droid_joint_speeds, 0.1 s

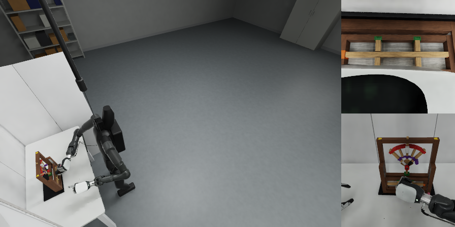R joints -42 -26 66 4 -120 6 -1, 524 16 116, 87 0 -50, -1 100 0, 21, tips -58 132 172, -53 176 166, -41 122 106, -58 127 97, -85 124 93. L joints 12 30 -2 -24 28 5 10, 404 264 171, 66 -61 -44, 69 26 67, 47, tips -5 118 188, -5 186 181, 5 124 115, 24 130 113, 45 130 116. Camera -29 1224 1692, -37 -59 -72, -84 53 0

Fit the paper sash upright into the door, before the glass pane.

[0.03, -0.07, -0.01, -0.01, 0.00, 0.03, -0.06, 1.00, 0.000, 0.000, 0.000, 0.000, 0.000, 0.000, 0.000, 0.000, 0.000, 0.000, 0.000, 0.000, 0.000, 0.000, 0.000, 0.00, 0.00, 0.00, 0.00, 0.00, 0.00, 0.00, 0.47, 0.000, 0.000, 0.000, 0.000, 0.000, 0.000, 0.000, 0.000, 0.000, 0.000, 0.000, 0.000, 0.000, 0.000, 0.000]
